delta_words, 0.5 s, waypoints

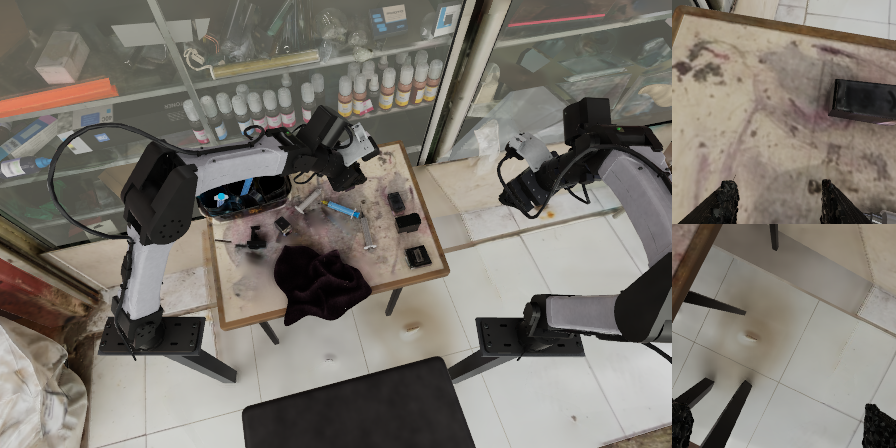R 372 679 448, -23 93 30, 78 -1 63, 79. L 47 744 539, 61 74 28, 39 2 -92, 40. Camera 837, -1 88 48, 100 1 0

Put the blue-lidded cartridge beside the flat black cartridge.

R close 1 L right 74 down 48 away 36 cw 9 tipleft 1 close 14
